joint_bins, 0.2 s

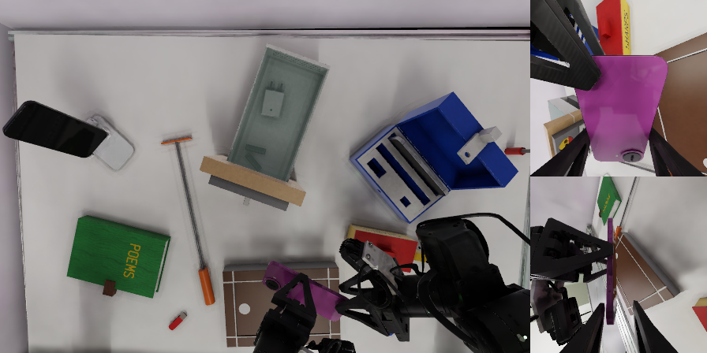R joints 23 117 91 -65 -57 -14, 297 -116 154, -34 77 -53, 41 -39 -83, 38. L joints -59 118 97 -36 -11 53, 299 -36 139, 44 -36 -82, -81 22 -54, 71. Camera 537 8 599, -8 2 -100, 0 -100 -2

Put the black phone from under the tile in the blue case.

130 128 126 134 128 131 102 128 128 128 128 128 128 159
